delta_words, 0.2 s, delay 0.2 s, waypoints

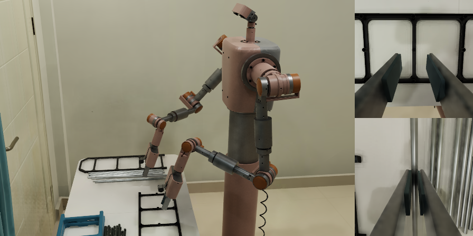R -172 1007 1887, -32 95 -6, -13 2 99, 7. L -56 951 1504, -34 94 -2, -9 -1 100, 31. Camera 1061, 0 34 94, 100 0 0

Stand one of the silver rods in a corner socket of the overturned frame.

R right 24 up 27 near 11 tipnear 6 ccw 6 tipleft 10 close 7 L tipaway 0 close 1
